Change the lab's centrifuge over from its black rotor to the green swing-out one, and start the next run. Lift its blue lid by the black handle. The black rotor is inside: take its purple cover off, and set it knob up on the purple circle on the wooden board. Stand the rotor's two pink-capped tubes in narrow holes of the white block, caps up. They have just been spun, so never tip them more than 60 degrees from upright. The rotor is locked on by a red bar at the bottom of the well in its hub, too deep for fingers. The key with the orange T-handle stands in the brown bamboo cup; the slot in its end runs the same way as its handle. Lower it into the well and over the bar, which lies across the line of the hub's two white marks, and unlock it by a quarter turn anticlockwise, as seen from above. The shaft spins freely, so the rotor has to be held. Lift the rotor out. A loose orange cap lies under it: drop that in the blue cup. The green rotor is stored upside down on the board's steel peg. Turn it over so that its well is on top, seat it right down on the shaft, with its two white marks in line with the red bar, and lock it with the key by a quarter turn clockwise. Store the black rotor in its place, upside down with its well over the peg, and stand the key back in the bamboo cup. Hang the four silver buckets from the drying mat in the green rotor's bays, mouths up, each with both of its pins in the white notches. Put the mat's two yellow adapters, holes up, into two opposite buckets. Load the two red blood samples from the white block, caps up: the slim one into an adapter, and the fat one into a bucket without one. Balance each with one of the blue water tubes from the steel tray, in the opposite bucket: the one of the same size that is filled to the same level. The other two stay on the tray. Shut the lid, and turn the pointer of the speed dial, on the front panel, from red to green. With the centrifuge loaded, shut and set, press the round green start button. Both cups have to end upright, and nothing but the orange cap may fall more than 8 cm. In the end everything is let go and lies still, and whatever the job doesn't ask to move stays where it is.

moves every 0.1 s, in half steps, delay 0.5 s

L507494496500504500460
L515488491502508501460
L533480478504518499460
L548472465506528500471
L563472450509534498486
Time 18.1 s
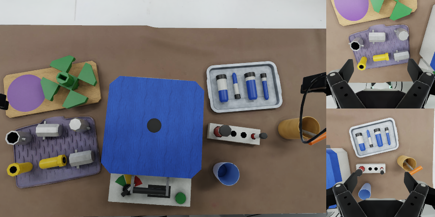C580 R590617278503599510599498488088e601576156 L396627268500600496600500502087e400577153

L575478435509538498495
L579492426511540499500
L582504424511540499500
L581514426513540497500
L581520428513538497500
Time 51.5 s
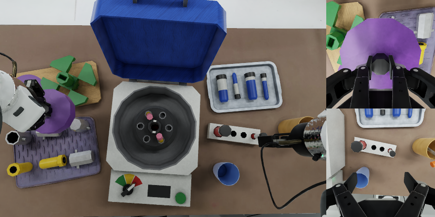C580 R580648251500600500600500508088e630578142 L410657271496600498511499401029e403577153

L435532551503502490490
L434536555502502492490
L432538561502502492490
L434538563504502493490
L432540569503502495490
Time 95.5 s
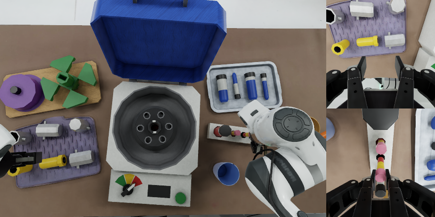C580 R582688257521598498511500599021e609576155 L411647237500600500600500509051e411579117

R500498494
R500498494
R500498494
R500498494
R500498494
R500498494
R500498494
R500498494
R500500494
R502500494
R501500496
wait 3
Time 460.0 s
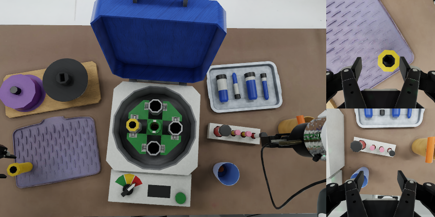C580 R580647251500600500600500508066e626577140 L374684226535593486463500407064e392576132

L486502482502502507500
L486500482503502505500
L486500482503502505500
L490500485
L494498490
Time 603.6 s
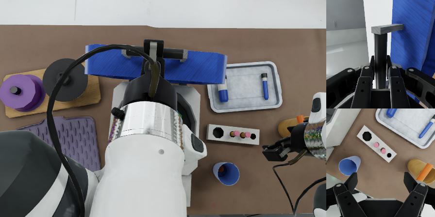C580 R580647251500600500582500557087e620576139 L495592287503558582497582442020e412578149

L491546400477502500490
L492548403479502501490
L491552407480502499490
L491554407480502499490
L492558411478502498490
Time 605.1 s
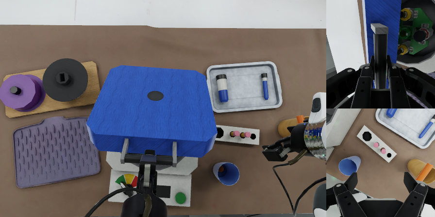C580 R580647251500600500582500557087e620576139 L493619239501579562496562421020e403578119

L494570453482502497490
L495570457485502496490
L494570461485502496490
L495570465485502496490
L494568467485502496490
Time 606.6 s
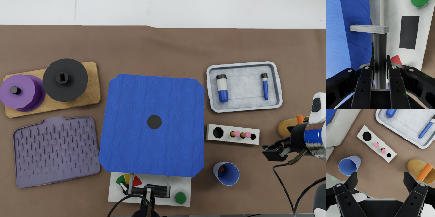C580 R580647251500600500582500557087e620576139 L492663214502592538495538408020e399578116

L496518493489498501490
L496518493489498501490
L496518493489498501490
L496518493489498501490
L495512495492498500490
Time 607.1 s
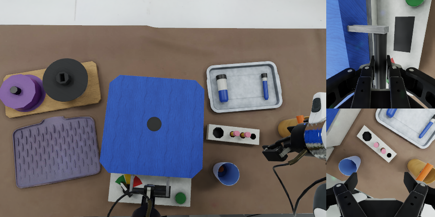C580 R580647251500600500582500557087e620576139 L492668213502593536495536407020e399578118

L495506495492498500490
L495502495492498500490
L495500497492498500490
L495500497492498500490
L495500497492498500490
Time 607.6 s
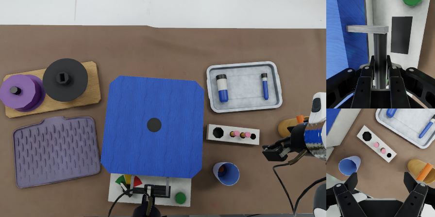C580 R580647251500600500582500557087e620576139 L492672212502594534495534406020e400578119

L495500497492498500490
L495500497492498500490
L495500497492498500522
L495500497492498500522
L495500497492498500522
L506492500495500497515
L525478500498502493500
L530476497500506494500
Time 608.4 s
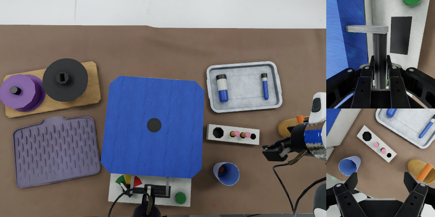C580 R580647251500600500582500557087e620576139 L491672212501594534495534406023e400578119

L528478497501506496500
L521484497
L513492499
L504500499
L500504500
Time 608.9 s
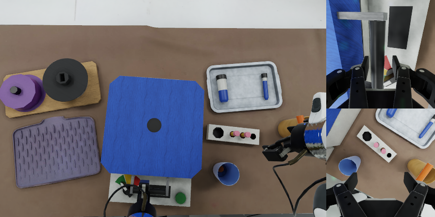C580 R580647251500600500582500557087e620576139 L489673212500595531497531405041e400577119

L500506500
L499496496
L500486494
L504464485498504501500
L506444479498508501500
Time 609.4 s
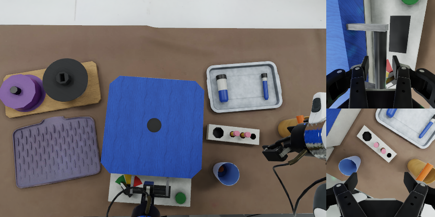C580 R580647251500600500582500557087e620576139 L491671212502595532495532405041e400577119

L515432473495518505500
L522426471492526506500
L538442473489536510500
L551460478487542511500
L564488484485546510500
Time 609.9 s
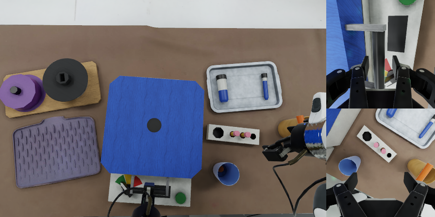C580 R580647251500600500582500557087e620576139 L492667210501596529492529405041e399578119

L577514491480546511500
L583540499479548511460
L584556503479548511460
L577570506479548511460
L569576506479548509474
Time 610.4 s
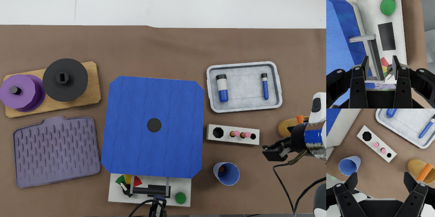C580 R580647251500600500582500557087e620576139 L499657203502597523466523409041e400577123

L554578506480546507489
L544574507482540504500
L537564510485532500500
L530554510490524499500
L524546510494518498500
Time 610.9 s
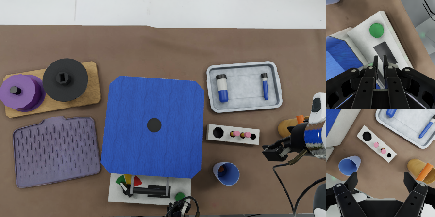C580 R580647251500600500582500557087e620576139 L510665201500599513440510421001e407576133

L522538510496514499500
L520534511497512497500
L518532511497510497500
L518532511497510497500
L518532511497508497500
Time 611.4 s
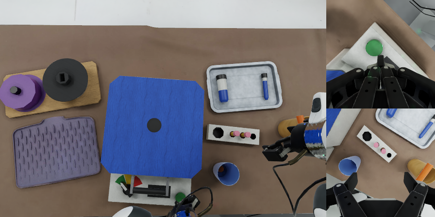C580 R580647251500600500582500557087e620576139 L514676201499600503424501435000e413577141

L518532511497506497500
L515526512
L515522512
L513516512
L513514512
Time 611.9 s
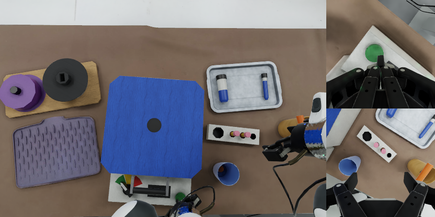C580 R580647251500600500582500557087e620576139 L515680200498600501419499442000e415578144

L513512512
L513512512
L512512509
L509510506
L507506504
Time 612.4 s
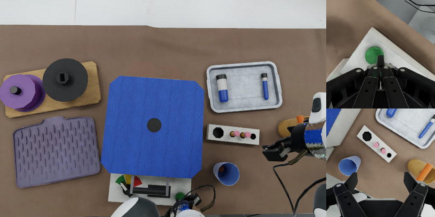C580 R580647251500600500582500557087e620576139 L515681200498600500418498443000e416578145

L504502501
hold
hold
L498496499
L496498499
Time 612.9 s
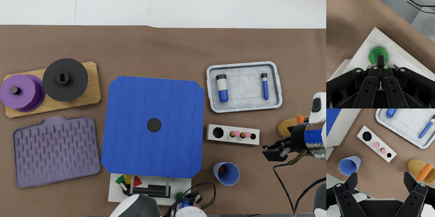C580 R580647251500600500582500557087e620576139 L517683202500600499418499442000e417578146

L496498499
L496498499
L496498499
L496498499
L496498499
L496498499
L496498501
L496498499
L496498499
L496498499
L496498501
L496504501
L496508501
L496512501
L496518501
L496520501
L498524501
L501524502
L503526505
L503528505
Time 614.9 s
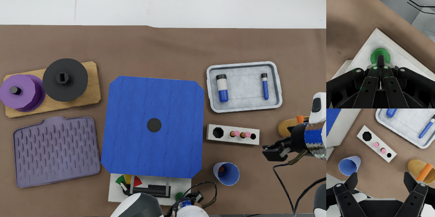C580 R580647251500600500582500557087e620576139 L517683202500600499418499443000e418578147

L503530505
L503534505
L503536505
L503534505
L503530505
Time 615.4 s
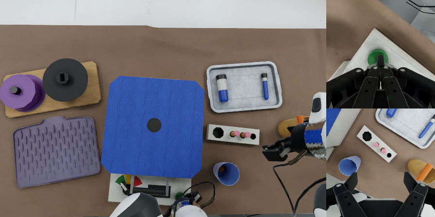C580 R580647251500600500582500557087e620576139 L516685201500600499418499443000e418578147

L503530505
L503530505
L503530505
L503530505
L503530505
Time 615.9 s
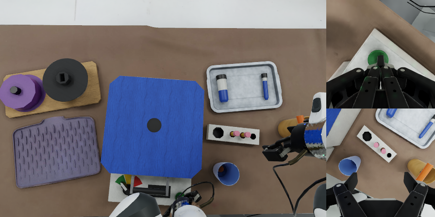C580 R580647251500600500582500557087e620576139 L516686201500600499418500443000e417578146

L503530505
L503520505
L503510505
L501484504
L501458504
L490422499502500501540
L479392494500500500540
L464378486500500500540
L458376481498500499540
L459400481496502499540
L467426485497504497540
L480460491495504497537
L489484495494504498525
L495498497494504498513
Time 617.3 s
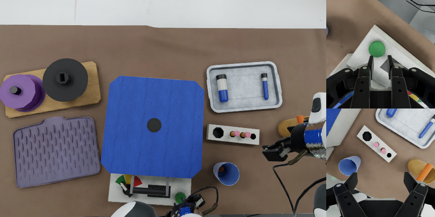C580 R580647251500600500582500557087e620576139 L514669201499600502419500442037e413577142

L499504498492504498500
L499504498492504498500
L499504498494502498500
hold
hold
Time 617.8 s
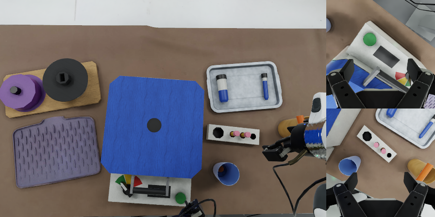C580 R580647251500600500582500557087e620576139 L510659199499600503419501442087e408576136

hold
hold
hold
hold
hold
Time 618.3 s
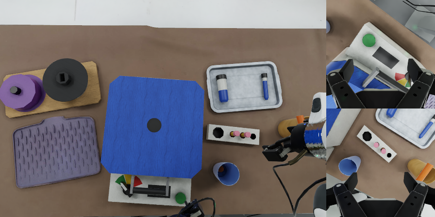C580 R580647251500600500582500557087e620576139 L509659199500600501418500442087e408576136

L500496500500506500460
L495492503500510500460
L485484510500520500460
L477476517500528500460
L464472526500536500460
L453470531501542498460
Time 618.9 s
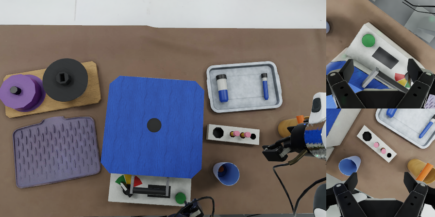C580 R580647251500600500582500557087e620576139 L509660199500600500417500444079e408576136

L443476535501546498463
L439486536501548498478
L439500529501548498493
L444512525502542499500
L452514516502534499500
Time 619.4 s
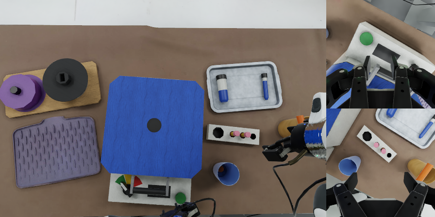C580 R580647251500600500582500557087e620576139 L505658203499600499407499463014e407576136

L463516513503526497500
L474514512505522497500
L479512511505518495500
L483510510505514495500
L483508510505512495500
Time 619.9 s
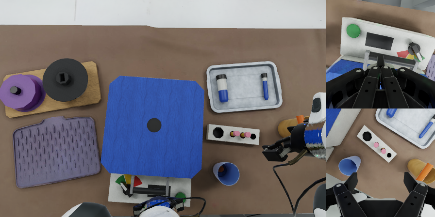C580 R580647251500600500582500557087e620576139 L497659208498600498401498488000e405576135

L483508510505512495500
L483508510505512495500
L485504509507508496500
L488500505507504498500
L493496504507502498500
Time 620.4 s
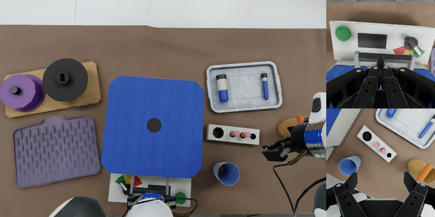C580 R580647251500600500582500557087e620576139 L493662210498600497400498500000e404576135

L493494504507502498500
L495492505507502498500
L495492505507502498500
L493494504505500497500
L493496502
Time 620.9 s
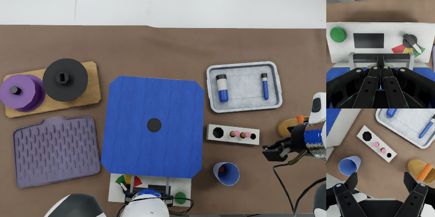C580 R580647251500600500582500557087e620576139 L492664211499600497400499504000e403576134

L496498501
hold
hold
hold
L501502504
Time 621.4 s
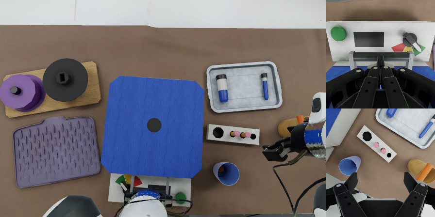C580 R580647251500600500582500557087e620576139 L491663211500600499400500505000e402576133

L501502504
L501502504
hold
hold
hold
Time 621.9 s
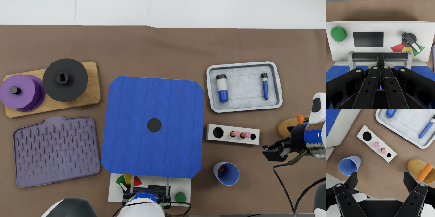C580 R580647251500600500582500557087e620576139 L491663211501600499400501505000e401576133

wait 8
L504506501
L504510501
L502514501
L500516500
L501520498
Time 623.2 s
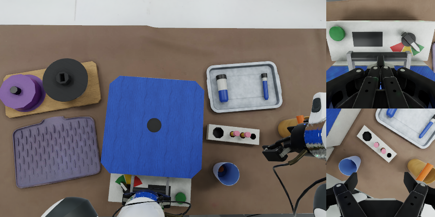C580 R580647251500600500582500557087e620576139 L491664211500600499400500505000e402576133

L499520498
L497522495
L497522495
L497524495
L497530495
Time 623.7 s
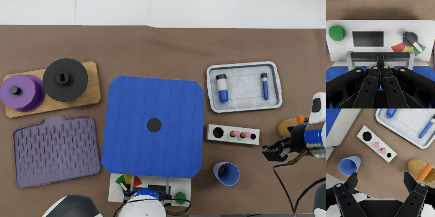C580 R580647251500600500582500557087e620576139 L491666212500600499400500505000e402576134

L496530493
L500500500
hold
hold
hold
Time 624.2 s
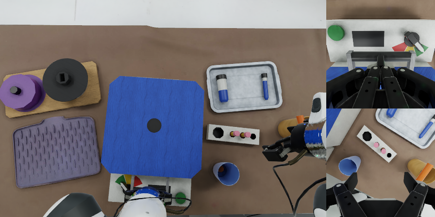C580 R580647251500600500582500557087e620576139 L492667212501600499400501505000e403576134

L500490500
L500480500
L505456497500496500500
L508434494500492500500
L521422485498484501500
L533418478498478501500
L552440468498472501500
L568464462498468501500
L575502460497466503500
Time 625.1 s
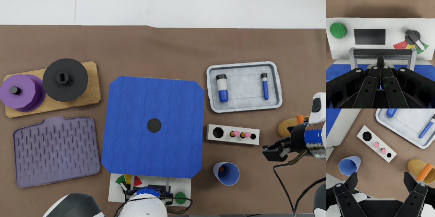C580 R580647251500600500582500557087e620576139 L493662213501600500400501502000e403576134

L576528462495464503500
L570550469495464503500
L566560478498466501500
L556570484498466501500
L547576486499466502500
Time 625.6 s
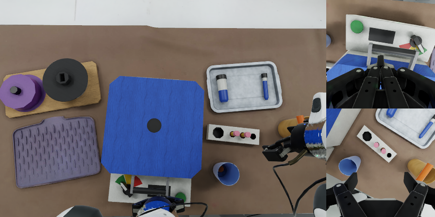C580 R580647251500600500582500557087e620576139 L503654208501600501402502482000e406576136

L537574487500468500500
L526570488500472500500
L515560490500476500500
L506538493500484500500
L502530494502488499500
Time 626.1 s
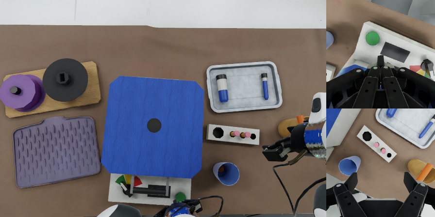C580 R580647251500600500582500557087e620576139 L514666204500600500408500460000e412577142

L502524494502490499500
L500524494502492499500
L500524492502494499500
L500522494502494501500
L500522494502494501500
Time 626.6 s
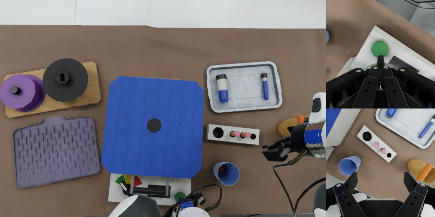C580 R580647251500600500582500557087e620576139 L517676203499600499414499449000e416578146

L502520494500494500500
L502520494501494498500
L502514494
L500510494
L498504493
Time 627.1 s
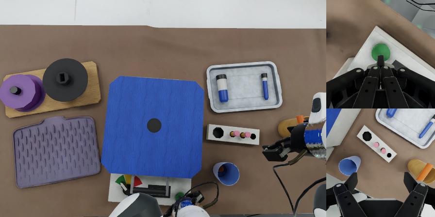C580 R580647251500600500582500557087e620576139 L517681203499600499417499444000e417578147

L498500493
L498500493
L498500493
L497500495
L497498497
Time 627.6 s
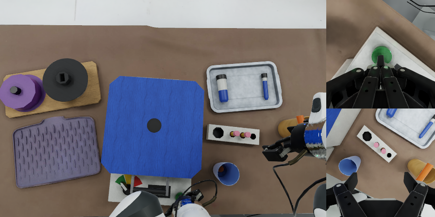C580 R580647251500600500582500557087e620576139 L517683203500600499418499443000e418578147

L494496498
L494496500
L494496500
L494494500
L494494500
L496494501
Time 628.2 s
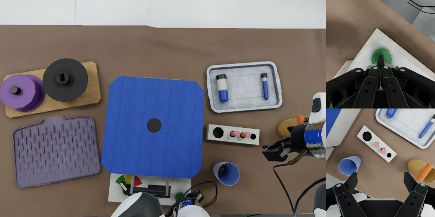C580 R580647251500600500582500557087e620576139 L518683202500600499418500443000e418578147

L496496499
hold
hold
hold
hold
hold
